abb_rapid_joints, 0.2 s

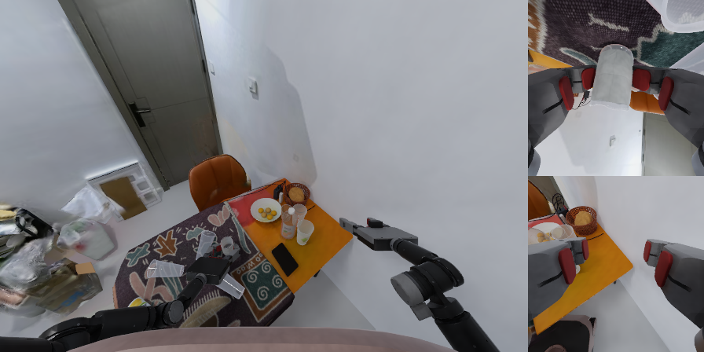R joints -107 90 -114 120 -26 -60 -156, 535 -422 245, 74 -2 -67, -2 -100 1, 106. L joints -94 -94 147 -23 113 36 24, 517 186 41, 78 -20 -60, 18 98 -10, 35. Torso joints 221. Base. Camera 76 -1 958, 73 0 -68, 0 -100 0
T_ROB_R: MoveAbsJ [-107.1,89.8,-114.0,119.7,-26.4,-59.6,-156.0], vmax, fine, tool0;
T_ROB_R: g_MoveTo 106.0;
T_ROB_L: MoveAbsJ [-93.5,-94.3,146.9,-23.2,112.9,35.8,24.2], vmax, fine, tool0;
T_ROB_L: g_MoveTo 35.3;
Set_torso [221.2];
Set_base [0.0,0.0,0.0];

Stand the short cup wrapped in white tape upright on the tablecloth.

T_ROB_L: MoveAbsJ [-93.6,-95.1,145.0,-22.3,115.0,35.6,23.6], vmax, fine, tool0;
T_ROB_L: g_MoveTo 2.1;
Set_base [-0.1,0.0,0.0];
